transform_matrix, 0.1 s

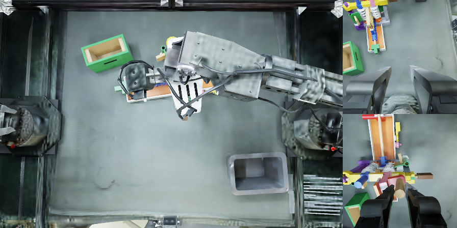R 99 -36 223, 0 0 -100, -99 -14 0, 17. L 8 309 319, 0 -68 -73, -100 1 0, 26. Camera -5 -7 717, 7 1 -100, 1 -100 0
right matrix: 0.142 -0.990 0.004 0.099 -0.990 -0.142 0.004 -0.036 -0.003 -0.005 -1.000 0.223; gripper: 0.017
left matrix: -0.005 -1.000 -0.003 0.008 -0.729 0.006 -0.685 0.309 0.685 -0.002 -0.729 0.319; gripper: 0.026

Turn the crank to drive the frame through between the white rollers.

right matrix: -0.042 -0.999 0.004 0.097 -0.999 0.042 -0.005 -0.024 0.005 -0.005 -1.000 0.216; gripper: 0.011
left matrix: -0.006 -1.000 -0.003 0.008 -0.729 0.006 -0.684 0.309 0.684 -0.002 -0.729 0.319
